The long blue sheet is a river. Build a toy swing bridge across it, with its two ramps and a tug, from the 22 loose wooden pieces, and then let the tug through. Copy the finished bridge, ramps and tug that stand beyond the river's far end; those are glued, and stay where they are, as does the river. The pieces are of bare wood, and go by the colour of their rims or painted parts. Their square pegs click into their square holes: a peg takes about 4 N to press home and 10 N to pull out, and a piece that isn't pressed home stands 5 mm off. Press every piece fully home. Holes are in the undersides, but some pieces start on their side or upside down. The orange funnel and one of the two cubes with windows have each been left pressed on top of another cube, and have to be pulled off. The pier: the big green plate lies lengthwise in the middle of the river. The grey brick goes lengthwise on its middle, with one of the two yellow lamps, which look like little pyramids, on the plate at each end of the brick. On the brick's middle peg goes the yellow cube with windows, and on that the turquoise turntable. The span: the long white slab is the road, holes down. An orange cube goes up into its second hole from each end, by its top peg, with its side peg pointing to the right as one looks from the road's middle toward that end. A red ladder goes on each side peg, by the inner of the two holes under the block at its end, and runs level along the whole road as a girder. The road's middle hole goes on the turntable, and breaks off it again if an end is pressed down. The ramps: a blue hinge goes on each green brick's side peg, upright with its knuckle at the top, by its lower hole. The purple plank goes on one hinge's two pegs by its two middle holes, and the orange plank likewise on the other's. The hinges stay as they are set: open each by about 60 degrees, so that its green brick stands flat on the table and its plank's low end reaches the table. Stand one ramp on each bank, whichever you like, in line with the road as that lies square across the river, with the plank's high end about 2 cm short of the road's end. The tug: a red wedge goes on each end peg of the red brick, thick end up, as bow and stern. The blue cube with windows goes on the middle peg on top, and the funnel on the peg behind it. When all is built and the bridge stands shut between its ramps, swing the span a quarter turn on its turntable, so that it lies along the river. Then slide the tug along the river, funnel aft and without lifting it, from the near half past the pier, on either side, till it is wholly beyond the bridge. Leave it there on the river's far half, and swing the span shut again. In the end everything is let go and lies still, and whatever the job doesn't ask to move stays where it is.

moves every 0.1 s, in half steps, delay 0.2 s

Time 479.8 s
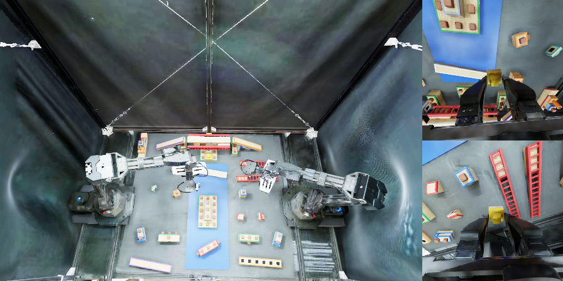C563 R562783336493600504536499593030 L481785340498600499400498493030

L581512407501512494490
L564518422499510494490
L541528454498506496490
L524536478
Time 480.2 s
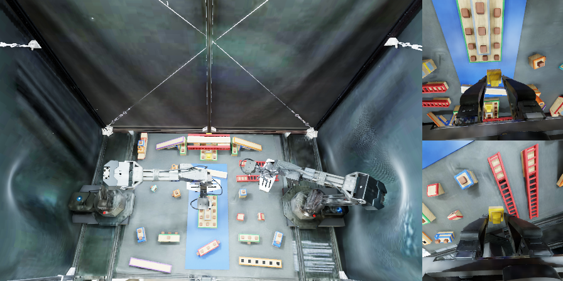C563 R561783337492600504537499593030 L493790326498600499400498501030

L515526495501500494490
L510516497501500494490
L502504498
hold
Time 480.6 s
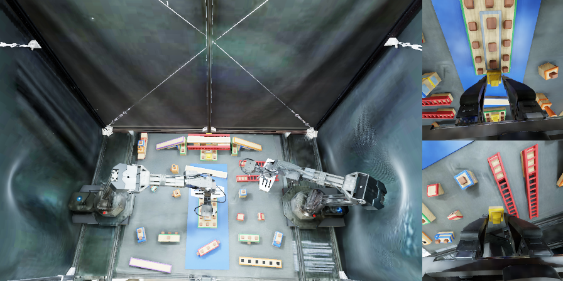C563 R561783337492600504537499593030 L496796323498600499400498502030

L502492498
L502490500
L502488498
L500488498
L500490498
L504488500
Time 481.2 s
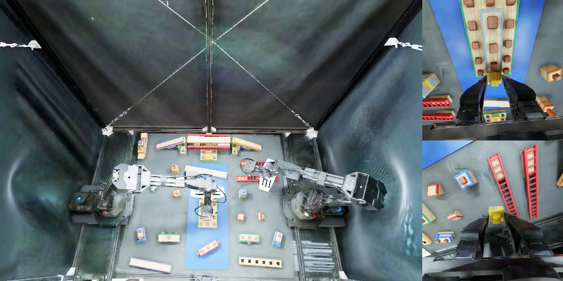C563 R561783337492600504537499593030 L495798323498600499400498502030

L504488500
L502490500
L502494500
hold
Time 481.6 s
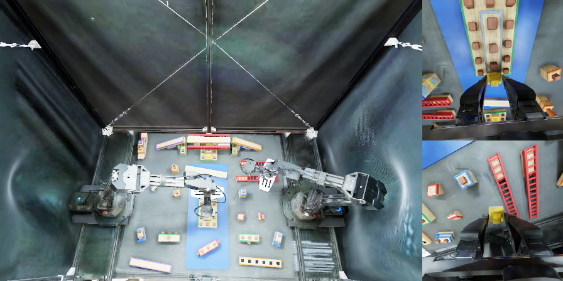C563 R561783337492600504537499593030 L496796323499600499400499502030

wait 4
L502500496498498498490
L503500492
L501504494496498500490
L497508494
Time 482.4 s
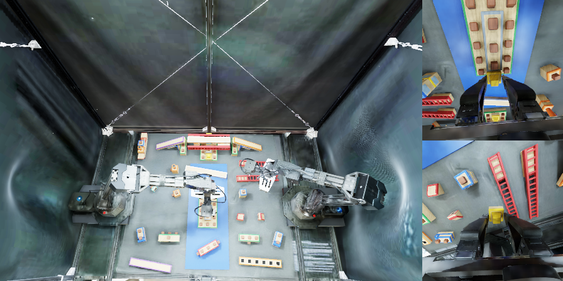C563 R561783337492600504537499593030 L496796323501600499400501501030

L496510498
L494514497500500504490
L494518499
L492520497499500506490
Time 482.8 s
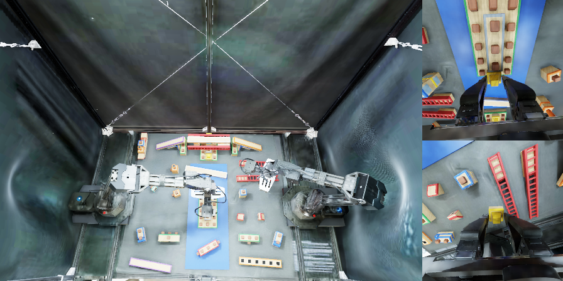C563 R561783337492600504537499593030 L496796322501600498400501500030

L490526499499500508490
L490528499499500508490
L492526499499500506490
L494524499
L492528499
L492534499
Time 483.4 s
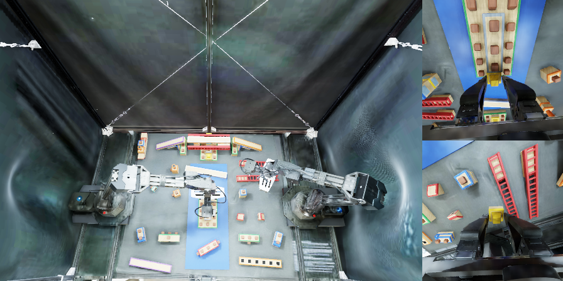C563 R561783337492600504537499593030 L496797322500600498400500500030

L490540499499500506490
L488542501499500506490
L488548499
L488552499499500506490
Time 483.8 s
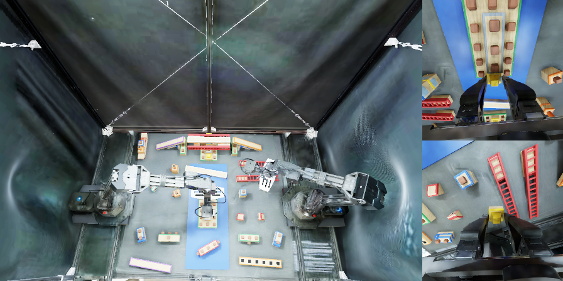C563 R561783337492600504537499593030 L496798322501600498400501500031

L486550501499500508490
L482550498499500510490
L484540500499500510490
L488530501499502508490
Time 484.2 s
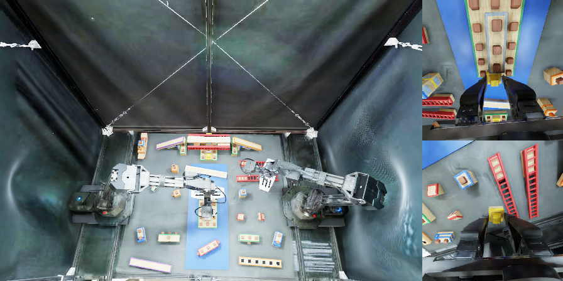C563 R561783337492600504537499593030 L497798322503600498400503500031

L492522501499500506490
L492520501
L492522499499502506490
L492520499
L494520499
L492520501
L492520499
L492520499
L494520501
L492520499
L494518499
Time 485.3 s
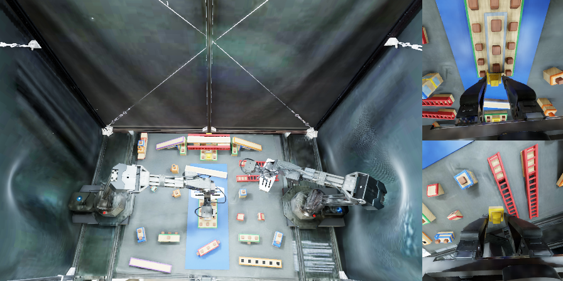C563 R561783337492600504537499593030 L497798322503600498400503500031

L492520499
L494518501
L494518499
L494518499
L494518499
L494518501
L494518499
L494520499
L494518499
L494520499
L494510499
L498498500500500502490
L498486500
L498476502
L502470504
L506464505498500500490
L510472503
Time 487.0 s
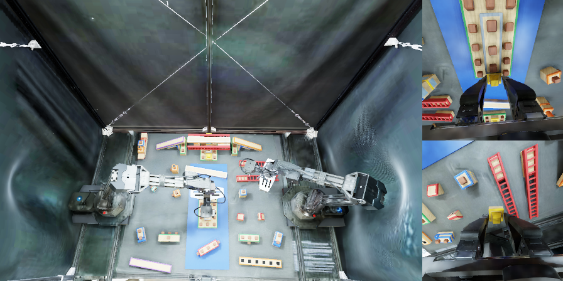C563 R561783337492600504537499593030 L495797322499600498400499501030

L510486505
L512494505501500494490
L509502507
L507502507
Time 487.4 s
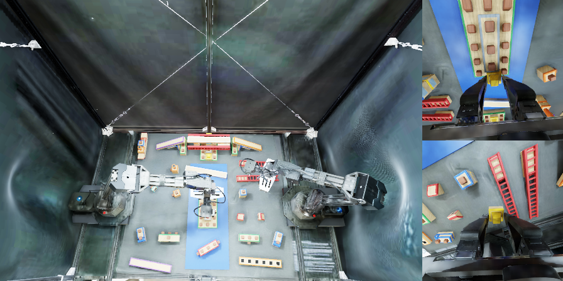C563 R561783337492600504537499593030 L495796322499600498400499501030

L503500506
L501500506
L499498506
L499498506
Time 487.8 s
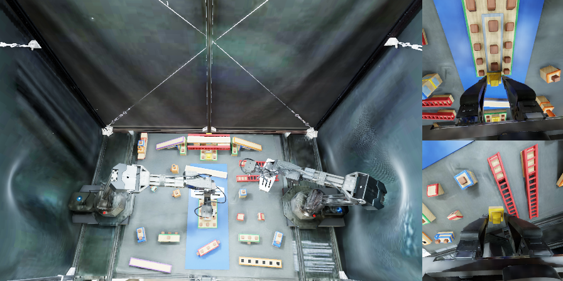C563 R561783337492600504537499593030 L496796322500600498400500501030

L499498506
L501498506
L501498506
L502498504
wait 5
L500498496
L501498492496500500490
L501500492
L499504494
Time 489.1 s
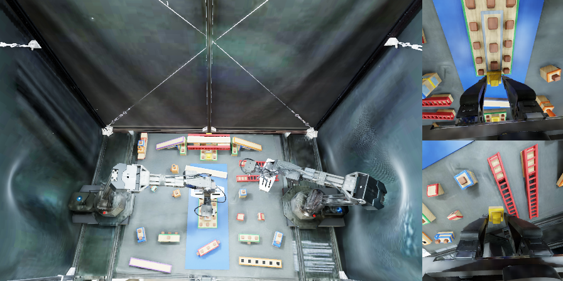C563 R561783337492600504537499593030 L496796323500600498400500501030

L498506496
L498510498500500502490
L494514497
L492516497499500506490
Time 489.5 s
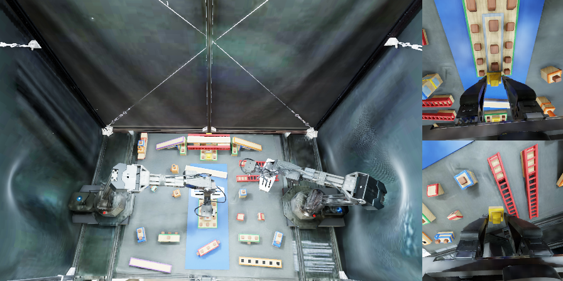C563 R561783337492600504537499593030 L496797322501600497400501501030

L492516497
L494516497
L496512498
L494512497
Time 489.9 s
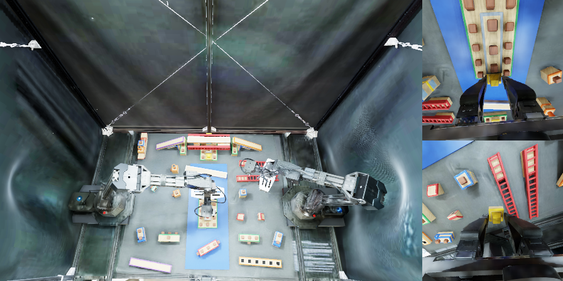C563 R561783337492600504537499593030 L495798322499600497400499501030

L496514498
L494518497
L492524497
L490530499
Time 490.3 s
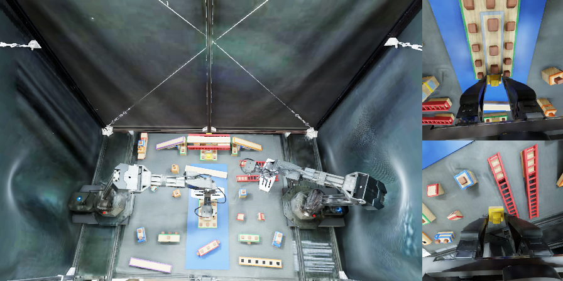C563 R561783337492600504537499593030 L496799322499600497400499501030

L490532499
L490530499
L490530499
L490528499
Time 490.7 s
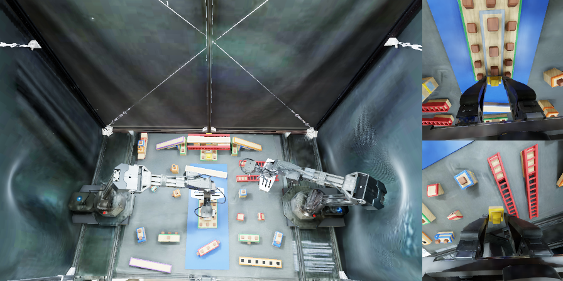C563 R561783337492600504537499593030 L496800322500600497400500501031

L494518497500500502490
L500506500500500500490
L502504500
L502498500500500498490
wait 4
L500498500500500500514
L500498498500500500506
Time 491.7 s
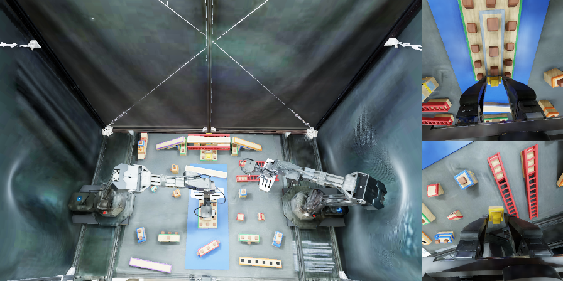C563 R561783337492600504537499593030 L496800322501600497400501501031

L500498500500500500505
hold
hold
hold
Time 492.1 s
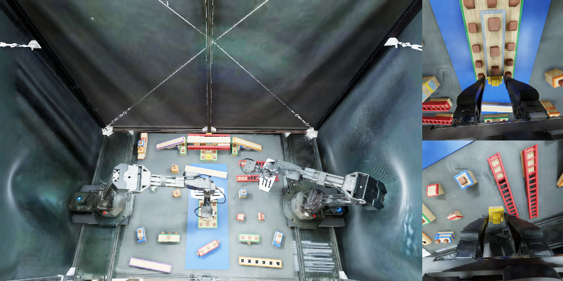C563 R561783337492600504537499593030 L496800322501600497400501501037

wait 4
R486496497498506500490 L506478503500500498500
R472492495498512500490 L510458503501500494500
R433484488496528500490 L503426512501496494500
R402478479494540499490 L498400524501494492500
R377478464494548499490 L469400553501486490500
R366480455494552499490 L445412575503480488500
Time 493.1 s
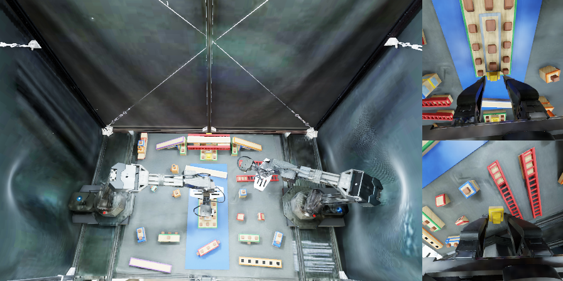C563 R549781335494600503557501582031 L494790324502600497400502500037

R363486439494554497490 L415430586503476490500
R366490431494554497490 L404444583503474492500
R373496418496552498490 L401458569503478492500
R378500410498552498490 L406466557503478492500
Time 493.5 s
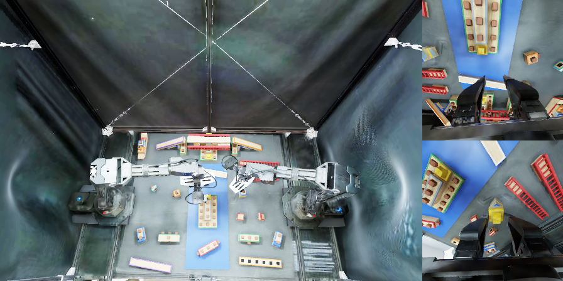C563 R527780325497600500583502556031 L479777338507600499401507486037

R387506399498550498490 L422478541503482494500
R394510391498550500490 L435488530502486496500
R406514387500548500490 L456498520502490498500
R414518385500548500490 L469502513500494500500
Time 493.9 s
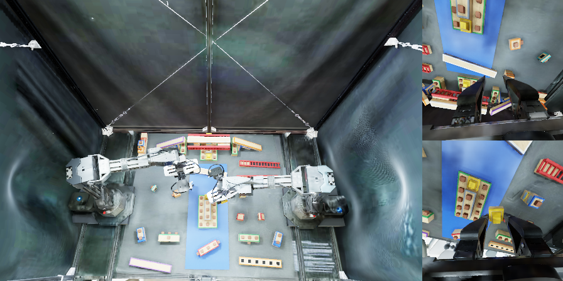C563 R509783311500600499596501528031 L466773345510599501403510477037

R435524397502538500490 L485504507
R450530413502530500490 L494506503
R471536449502518502490 L500506500
R484538476502508504490 L500508500
